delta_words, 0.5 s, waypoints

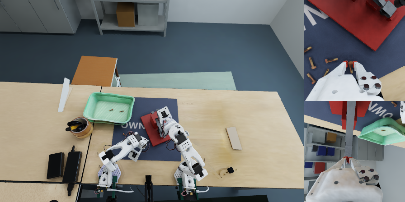R 52 671 304, -43 52 74, -86 2 -51, 0. L -23 842 233, 11 99 9, 87 -5 -50, 10. Camera 871, 2 85 52, 100 -2 0

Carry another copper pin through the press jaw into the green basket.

R right 0 tipaway 0 L right 19 up 25 away 4 tipaway 3 ccw 16 tipright 10 close 10
